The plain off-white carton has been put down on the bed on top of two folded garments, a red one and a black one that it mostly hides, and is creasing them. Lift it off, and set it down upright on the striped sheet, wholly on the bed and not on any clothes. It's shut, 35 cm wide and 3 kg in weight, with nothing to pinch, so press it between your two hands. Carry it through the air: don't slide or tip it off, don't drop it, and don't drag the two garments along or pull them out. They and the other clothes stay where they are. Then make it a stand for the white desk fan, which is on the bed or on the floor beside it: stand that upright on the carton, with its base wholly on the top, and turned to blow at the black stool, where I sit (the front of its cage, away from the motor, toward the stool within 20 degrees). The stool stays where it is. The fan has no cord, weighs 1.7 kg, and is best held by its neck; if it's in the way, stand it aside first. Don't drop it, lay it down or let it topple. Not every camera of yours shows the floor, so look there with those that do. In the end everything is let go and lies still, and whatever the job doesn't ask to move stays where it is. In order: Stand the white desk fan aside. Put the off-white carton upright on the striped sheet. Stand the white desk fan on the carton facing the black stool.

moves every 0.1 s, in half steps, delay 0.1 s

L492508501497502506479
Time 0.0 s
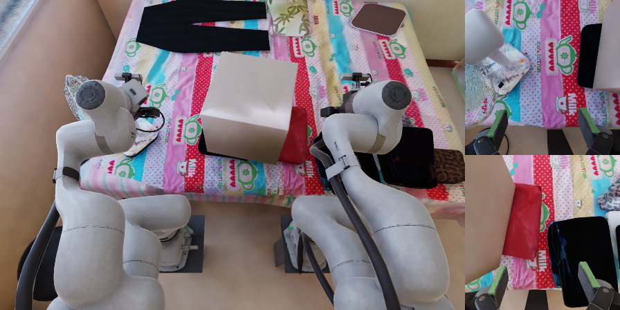C563 R595688390502588548600498500091e578643240 L418688388498588547600502501089e438644240

L482516502493504515479
L468530505486510527483
L456540506481514538493
L451544510478518544500
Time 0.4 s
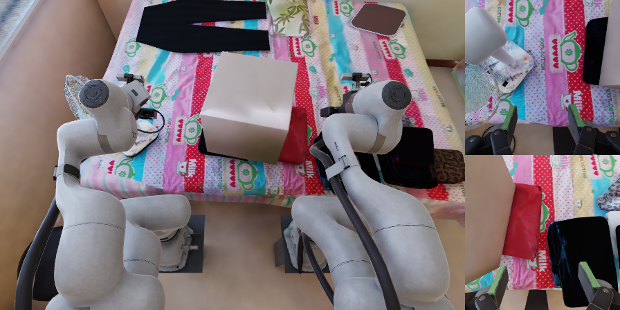C563 R595688390502588548600498500091e578643240 L415691388492590543599510497070e439642242

L451544512476520546500
L455538516474522546500
L459534516474524546500
L464528519474526546500
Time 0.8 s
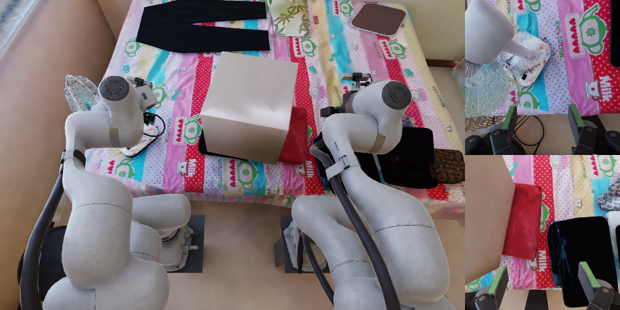C563 R595688390502588548600498500091e578643240 L409698389475591534594531485070e442636248

L468520521474526546500
L472516523474528544500
L474510524474528542500
L478508526474530542500
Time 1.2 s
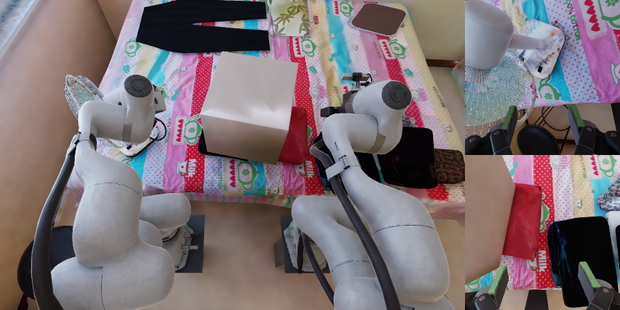C563 R595688390502588548600498500091e578643240 L406703390458587525580549466070e444631255

L480506528474530542500
L485504529473532540500
L489502529473532540500
L491502529473534539500
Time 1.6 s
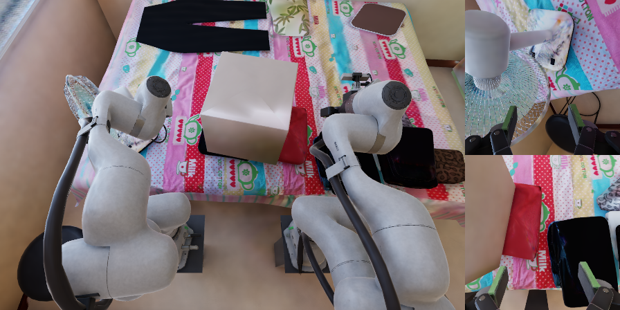C563 R595688390502588548600498500091e578643240 L404705392446581522566557451070e446628261

L493500529473534539500
L494500527471534539500
L496500526471534537500
L498500526471536537500
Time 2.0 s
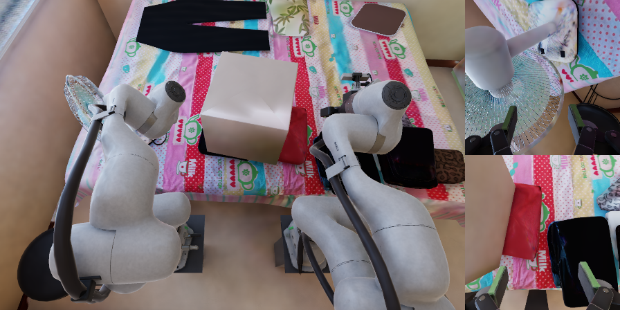C563 R595688390502588548600498500091e578643240 L404707395435573522545560434070e447625266

L498500524471536537500
L500500522471536537500
L500504520471536535500e496488526
L499508516471538535500e496490524
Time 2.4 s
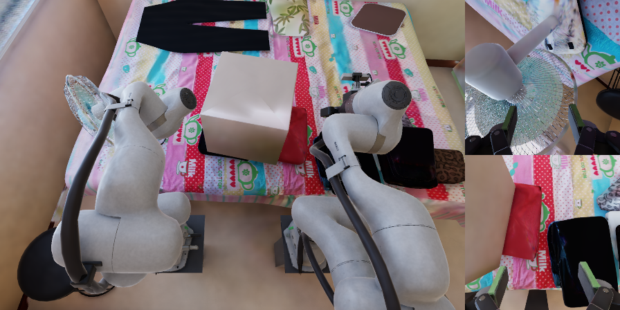C563 R595688390502588548600498500091e578643240 L405708398428564525522556420070e447623271

L499512514469538535500
L503518512469540533500
L505522512471540533500
L501528514471542531500
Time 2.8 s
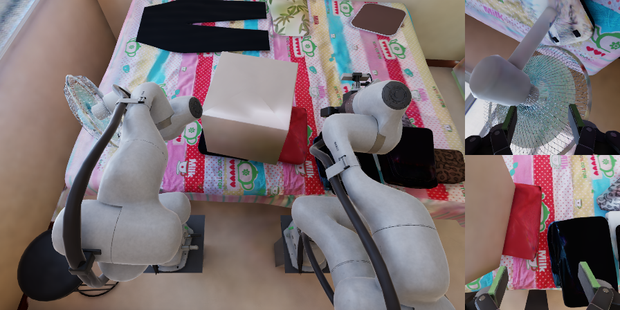C563 R595688390502588548600498500091e578643240 L404711400423556530499546411070e447622274

L499532516471542531500
L492538519470542529500
L486544521470542529500
L475554530470542529500
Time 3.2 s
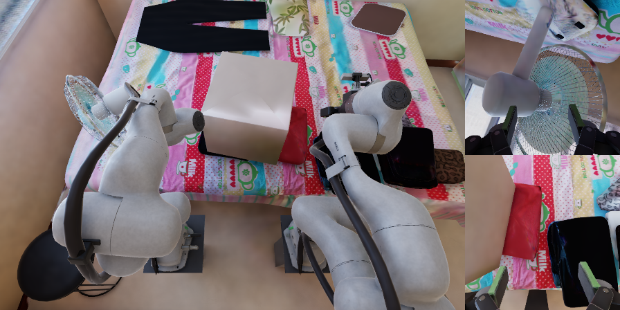C563 R595688390502588548600498500091e578643240 L403717403422548540471530409070e447620280

L467562535468542529500
L462570544470540525500
L464570545476534518500
L468564547481528514500
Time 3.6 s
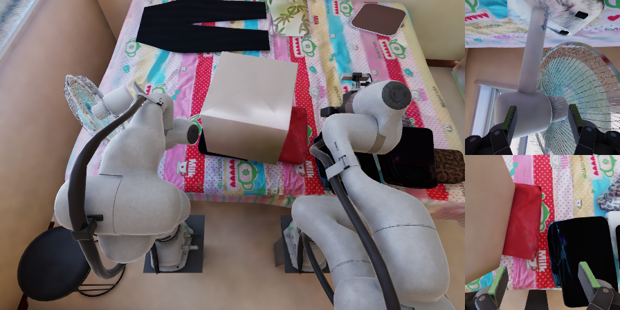C563 R595688390502588548600498500091e578643240 L397725406424544548452513413070e446618288

L478548544487520509500
L482538544490516505500
L484528542494512505500
L483522538496510504500
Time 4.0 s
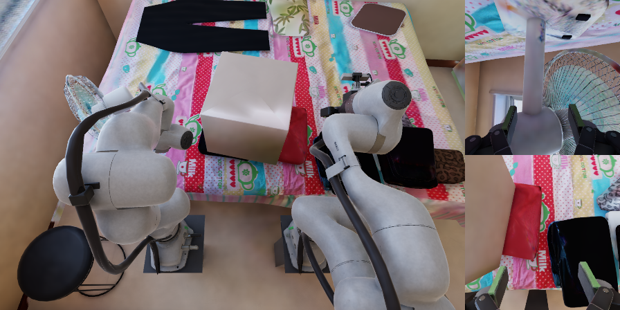C563 R595688390502588548600498500091e578643240 L394733411427544552444504418070e442617300

L483518532496508504500
L484514527498506504500
L484510525498506504500
L484508525500506504500
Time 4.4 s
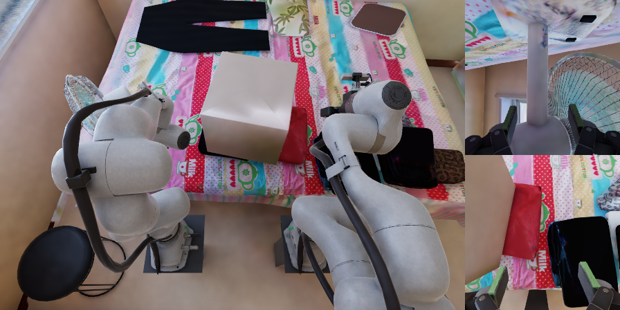C563 R595688390502588548600498500091e578643240 L393736413428545553441501419070e440617305

L484508523500506504500
L486506521
L489502517
L491498515
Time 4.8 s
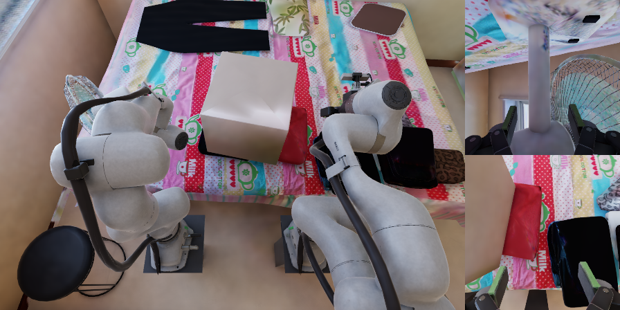C563 R595688390502588548600498500091e578643240 L391738415429545554439500421070e438617308

L493494515
L493492513
L493492511
L495494508
